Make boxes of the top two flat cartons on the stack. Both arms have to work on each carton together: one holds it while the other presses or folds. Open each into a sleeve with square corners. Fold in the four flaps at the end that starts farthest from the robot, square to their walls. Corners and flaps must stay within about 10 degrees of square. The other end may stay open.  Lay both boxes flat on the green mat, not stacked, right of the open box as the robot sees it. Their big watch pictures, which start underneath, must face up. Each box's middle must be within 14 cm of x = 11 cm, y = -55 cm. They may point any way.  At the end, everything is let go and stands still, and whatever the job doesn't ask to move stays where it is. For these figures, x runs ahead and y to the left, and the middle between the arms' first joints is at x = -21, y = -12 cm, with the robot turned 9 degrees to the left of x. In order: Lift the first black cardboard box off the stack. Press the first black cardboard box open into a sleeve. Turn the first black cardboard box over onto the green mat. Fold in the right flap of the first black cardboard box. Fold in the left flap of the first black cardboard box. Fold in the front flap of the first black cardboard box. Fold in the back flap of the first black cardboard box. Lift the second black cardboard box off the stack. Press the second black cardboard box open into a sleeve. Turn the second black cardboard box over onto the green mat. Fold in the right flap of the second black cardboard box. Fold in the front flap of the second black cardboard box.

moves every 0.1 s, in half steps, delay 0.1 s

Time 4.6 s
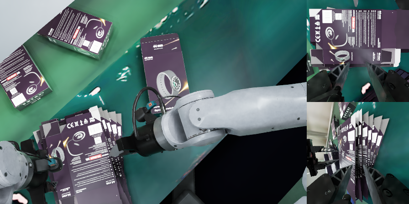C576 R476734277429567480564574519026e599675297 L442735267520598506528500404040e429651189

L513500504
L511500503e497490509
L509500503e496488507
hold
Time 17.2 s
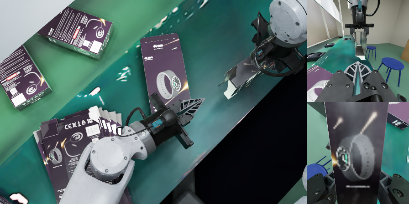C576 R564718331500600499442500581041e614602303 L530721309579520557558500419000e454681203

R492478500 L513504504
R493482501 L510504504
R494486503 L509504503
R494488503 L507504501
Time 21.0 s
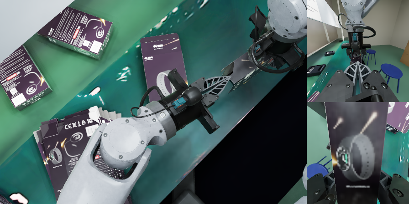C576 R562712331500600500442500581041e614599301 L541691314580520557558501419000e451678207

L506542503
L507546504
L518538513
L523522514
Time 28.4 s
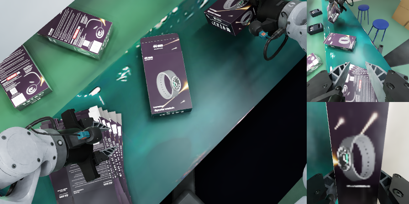C576 R552726376445555562462417541041e616623306 L473709282552581525538504408039e429649190

R489548531510498510490 L399520457487506527500
R492554520 L399520457487508527500
R494540511 L401520458487508527500
R494526506 L402520457487506527500
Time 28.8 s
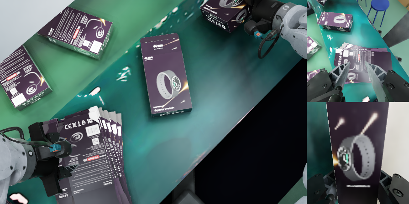C576 R551735381442550564466414537041e614635308 L453714273536592515532503405039e427643187

R497512500 L406526458487506527500
L412530461487506524500
L442544474492504514500
L469556486496502507500
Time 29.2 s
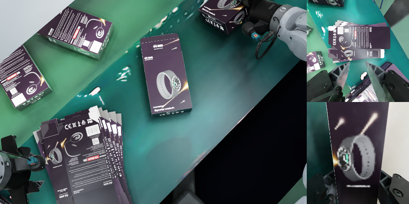C576 R550736381442550564466414537041e614637308 L436720266521597507528501404039e427641186

L491542492e499498507
L501516496e499492504
hold
hold
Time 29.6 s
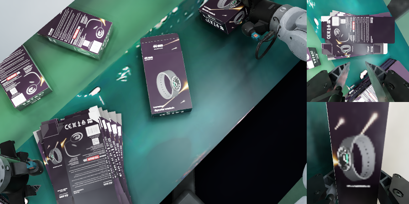C576 R550736381442550564466414537041e614637308 L435725264520598506527500404039e427641187

R500500500501500501516
R500500500501500501516
R501504499500500500513
hold
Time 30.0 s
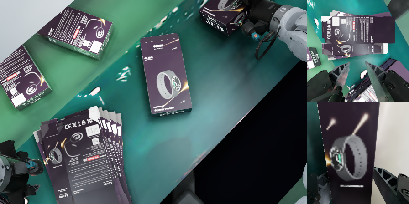C576 R550736381441550564466413536055e614637308 L435725265520598506527500404039e427641187

hold
hold
hold
R506500494
R510500490
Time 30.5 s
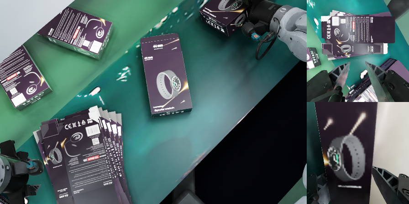C576 R551736381441549564467413536055e614637308 L435725265520598505527500404039e427641187

R524500476
R534500466
R548504454
R553506449
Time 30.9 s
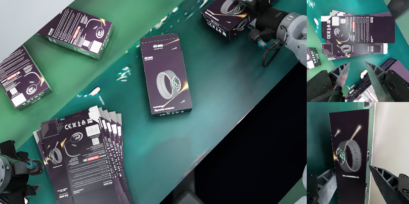C576 R556736374441549564467413536055e615634307 L435725265520598505527500404039e427641187

R537506469
R535506467
R542500457
R535506467
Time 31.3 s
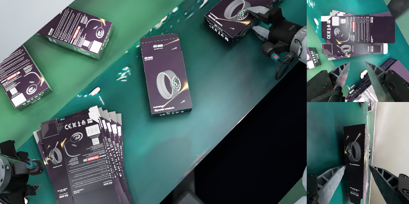C576 R564737366441549564467413536055e616630307 L435725265520598506527500404039e427641187

R527476479
R525446477
R528432480
R523428486
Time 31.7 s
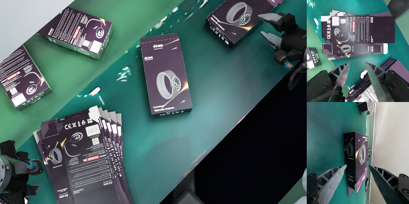C576 R568730361441549564467413537055e616622306 L435725265520598506527500404039e427641187

R513454496
R507484501
hold
hold
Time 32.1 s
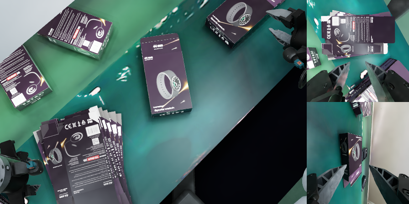C576 R570724360441549564466413536055e616614305 L435725265520598506527500404039e427641187

hold
R483490477483510503470
R466482455468520507470
R443466441461526514483
R439462434453530516500
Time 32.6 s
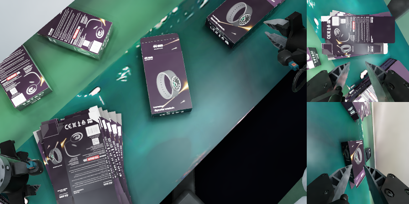C576 R565722352448560561477422558027e615607303 L435725265520598506527500404039e427641187

R434460430453528516500
R434458433455528514500
R433462431453528516500
R430462434455528517500
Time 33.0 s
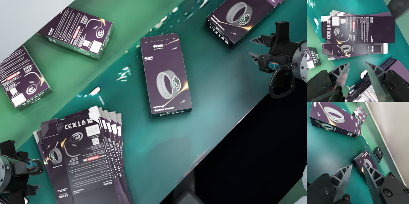C576 R552716336453575546502448586026e615598299 L435725265520598506527500404039e427641187

R420470436455530514500
R410476437455528514500
R402480434453528519500
R399484434453528519500
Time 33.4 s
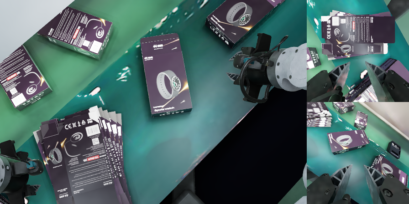C576 R537713322455584529529483594026e617600298 L435725265520598506527500404039e427641187

R398484433453528519500
R398484433453528519500
R396484431453528519500
R396484431452528517500
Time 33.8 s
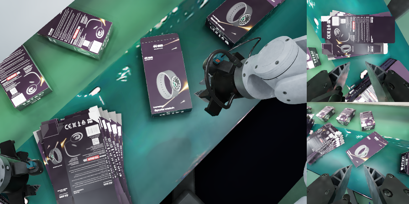C576 R519711308450586510551520584026e617614303 L435725265520598506527500404039e427641187

R398484433451528519500
R398484433452528520500
R402498434455528517500
R403510433453528516500
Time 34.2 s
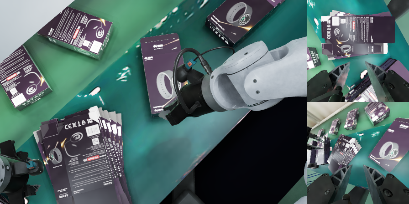C576 R500709295441580493563552558026e612634309 L435725265520598506527500404039e427641187

R405534429455526514500
R408556429458524514500
R417560433460520512500
R427554440465518510500
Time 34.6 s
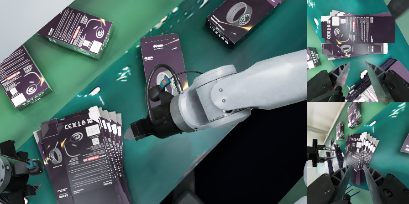C576 R482719283431571482565571528026e603654310 L435725265520598506527500404039e427641187

R457528464480510506500
R487508482493502501500
R496500499
hold
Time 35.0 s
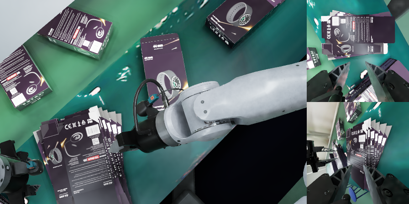C576 R477722278429567480565574518026e598663308 L435725265520598506527500404039e427641188

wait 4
R500512500 L510526504
R501524499 L517550508
R504534496 L521556501
R504536496 L516546501
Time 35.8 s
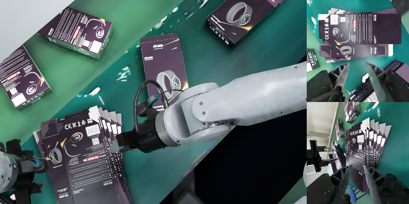C576 R477726278428567480564574518026e598665307 L437732266520598506527501404039e427643189

R504534496 L508532500
R503532494 L506524497
R501526496 L508512500
R501520496 L514506500
